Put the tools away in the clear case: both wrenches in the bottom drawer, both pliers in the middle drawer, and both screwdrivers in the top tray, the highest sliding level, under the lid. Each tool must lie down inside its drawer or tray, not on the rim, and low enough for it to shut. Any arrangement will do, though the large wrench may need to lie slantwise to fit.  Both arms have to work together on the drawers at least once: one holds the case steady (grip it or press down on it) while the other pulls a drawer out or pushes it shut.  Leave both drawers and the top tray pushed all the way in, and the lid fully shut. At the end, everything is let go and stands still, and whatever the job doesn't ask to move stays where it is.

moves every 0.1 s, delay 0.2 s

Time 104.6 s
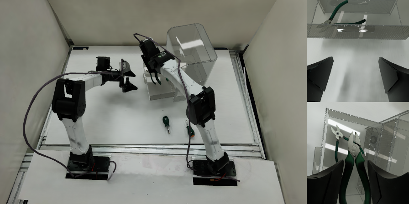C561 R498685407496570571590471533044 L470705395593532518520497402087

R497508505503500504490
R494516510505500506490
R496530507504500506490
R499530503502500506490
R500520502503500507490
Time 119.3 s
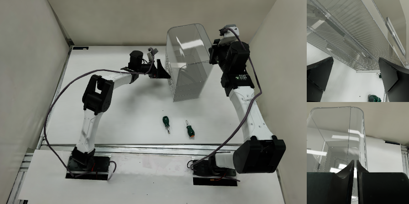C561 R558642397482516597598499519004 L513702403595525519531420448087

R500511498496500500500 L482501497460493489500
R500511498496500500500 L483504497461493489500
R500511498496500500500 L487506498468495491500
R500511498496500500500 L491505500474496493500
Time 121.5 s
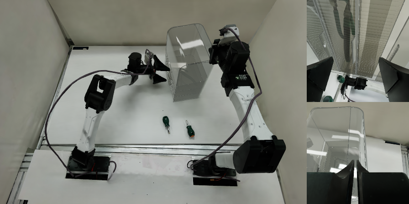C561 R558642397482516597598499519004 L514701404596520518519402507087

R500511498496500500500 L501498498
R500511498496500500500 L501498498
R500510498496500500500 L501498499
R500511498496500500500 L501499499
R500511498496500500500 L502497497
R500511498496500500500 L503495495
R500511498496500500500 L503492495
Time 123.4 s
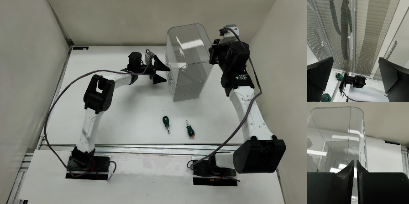C561 R558642397482516597598499519004 L515699402596521517520402508087

R500511498496500500500 L509492508502498499500
R500511498496500500500 L509496508
R500511498496500500500 L510497508502498498500
R500510498496500500500 L512499508502498498500
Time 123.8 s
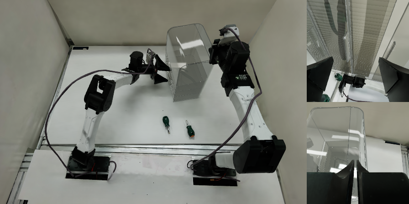C561 R558642397482516597598499519004 L516698401596521516520402508087

R500511498496500500500 L513501509502498498500
R500511498496500500500 L512507508503498498500
R500511498496500500500 L511511508502499498500
R500511498496500500500 L509516507502499498500
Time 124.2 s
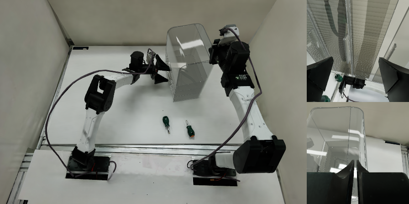C561 R558642397482516597598499519004 L517698402596521516520402508087

R500511498496500500500 L508521507
R500511498496500500500 L506521507
R500511498496500500500 L504518506
R500511498496500500500 L504517506498498500500
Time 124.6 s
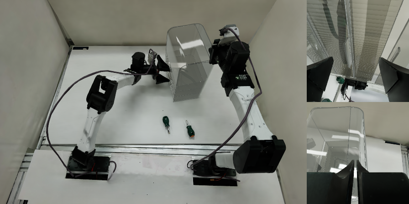C561 R558642397482516597598499519004 L519699402597519516519402505087

R500510498496500500500 L503517505497498500500
R500511498496500500500 L503517505497498500500
R500511498496500500500 L503518505497498500500
R500510498496500500500 L503517505497498500500
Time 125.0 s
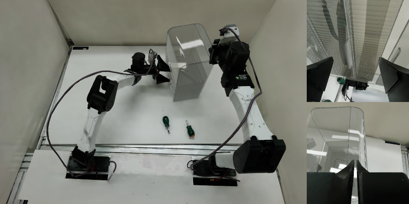C561 R558642397482516597598499519004 L519700402597518516518402503087

R500511498496500500500 L501516503497498501500
R500510498496500500500 L500516502496498502500
R500510498496500500500 L499515501496498503500
R500511498496500500500 L499516501496498503500
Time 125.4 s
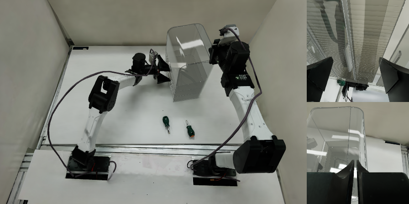C561 R558642397482516597598499519004 L520700403597515516515401502088

R500511498496500500500 L499515501496498503500
R500511498496500500500 L499515501496498503500
R500511498496500500500 L499514501496498503500
R500511498496500500500 L499514501496498503500
R500510498496500500500 L499514501496498503500
R500510498496500500500 L499514501496498503500
R500510498496500500500 L499514501496498503500
R500510498496500500500 L498514501496498503500
R500511498496500500500 L499514501496498503500
R500511498496500500500 L499514501496498503500
R500511498496500500500 L497516500496498504500
R500511498496500500500 L495517500496498505500
R500511498496500500500 L493519500495498506500
R500511498496500500500 L491521499495498507500
R500511498496500500500 L489522499495498509500
R500511498496500500500 L487525497494498511500
R500510498496500500500 L485526495493499515500
R500511498496500500500 L483527493493499517500
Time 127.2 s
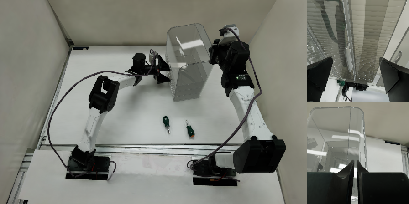C561 R558642397482516597598499519004 L520700403597516516516401503088

R500510498496500500500 L481528493492499519500
R500510498496500500500 L479528492492499520500
R500511498496500500500 L476528491492500521500
R500511498496500500500 L474528490491499522500
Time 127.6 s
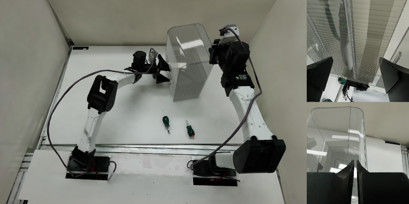C561 R558642397482516597598499519004 L519700403596524516524403504088

R500510498496500500500 L472527490492499523500
R500511498496500500500 L471526490491499523500
R500511498496500500500 L470525489491499524500
R500511498496500500500 L468524489491498524500
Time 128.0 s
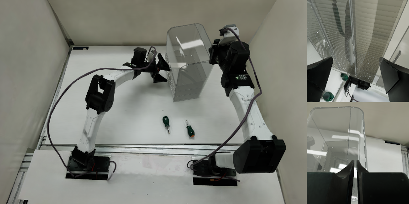C561 R558642397482516597598499519004 L517700402592536515536407507088

R500510498496500500500 L466521489492498524500
R500511498496500500500 L465519489493498524500
R500511498496500500500 L461517490494498522500
R500510498496500500500 L457515491496498520500
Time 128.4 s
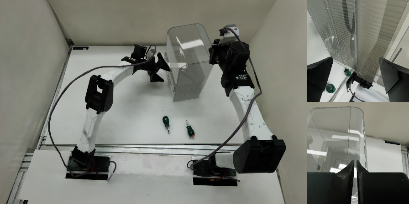C561 R558642397482516597598499519004 L513700402586549513548413510088

R500511498496500500500 L448514489497499516500
R500510498496500500500 L440513487498498513500
R500511498496500500500 L435513486498498511500
R500511498496500500500 L434512486498498509500
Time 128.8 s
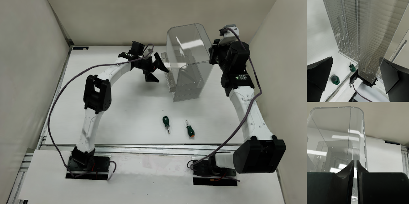C561 R558642397482516597598499519004 L506700400581558512557418511088

R500511498496500500500 L442510488498499507500
R500510498496500500500 L449505488498499506500
R500511498496500500500 L458498488499499505500
R500510498496500500500 L462497489499499504500
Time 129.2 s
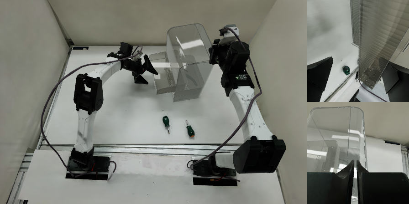C561 R558642397482516597598499519004 L491702398578561512560421513088

R500511498496500500500 L471497491499499503500
R500511498496500500500 L479497493499499503500
R500511498496500500500 L485497494499498503500
R500511498496500500500 L487497495500498502500
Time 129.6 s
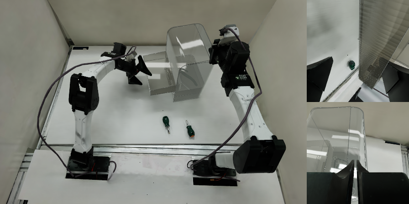C561 R558642397482516597598499519004 L484702397577563511562422513088

R500510498496500500500 L488497496
R500511498496500500500 L488497495
R500510498496500500500 L490497496
R500511498496500500500 L492497497
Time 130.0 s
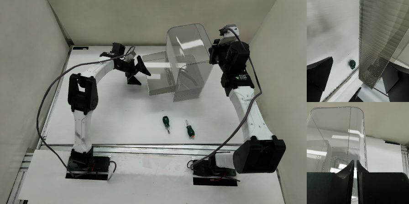C561 R558642397482516597598499519004 L482702396577563512562422513088

R500511498496500500500 L492497496
R500511498496500500500 L493497496
R500510498496500500500 L493497496
R500510498496500500500 L492497496
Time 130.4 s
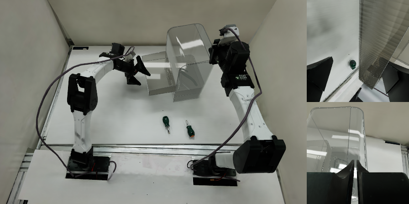C561 R558642397482516597598499519004 L482702396577563512561422513088

R500510498496500500500 L492497496
R500510498496500500500 L492497496
R500510498496500500500 L493497496
R500510498496500500500 L492497496
R500510498496500500500 L492497496
R500511498496500500500 L490497496
R500510498496500500500 L488497495
R500510498496500500500 L489497495
R500510498496500500500 L489497495
R500510498496500500500 L489497496
R500510498496500500500 L489497496
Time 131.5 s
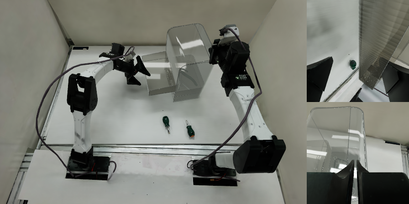C561 R558642397482516597598499519004 L482702396577563513562422512088

R500510498496500500500 L489497496
R500510498496500500500 L489497496
R500510498496500500500 L489497496
R500510498496500500500 L489497496
R500511498496500500500 L489497496
R500510498496500500500 L489497496
R500510498496500500500 L489497496
R500510498496500500500 L489497496
R500510498496500500500 L489497496
R500510498496500500500 L489497496
R500510498496500500500 L489497496
R500510498496500500500 L489497496
R500510498496500500500 L489497496
R500510498496500500500 L494484495498499502500
R500510498496500500500 L498471495497499503500
R500510498496500500500 L495461495497499503500
R500510498496500500500 L493451496
R500510498496500500500 L491450493502497507500
R500510498496500500500 L489451490506495514500
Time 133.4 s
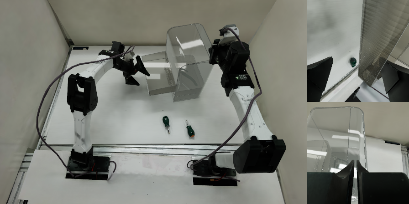C561 R558642397482516597598499519004 L480700394572569510567428518088

R500510498496500500500 L499450478507492524500
R500510498496500500500 L509443468508490531500
R500510498496500500500 L519438458508489535500
R500510498496500500500 L528437455508489534500
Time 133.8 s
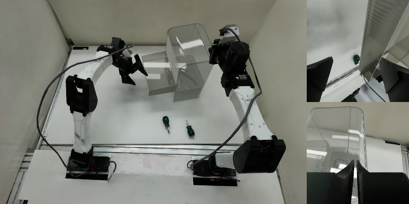C561 R558642397482516597598499519004 L476696391556582512579443523088

R500510498496500500500 L531445463510489528500
R500510498496500500500 L529455470511488523500
R500510498496500500500 L527478478512487518500
R500510498496500500500 L526494483513487515500
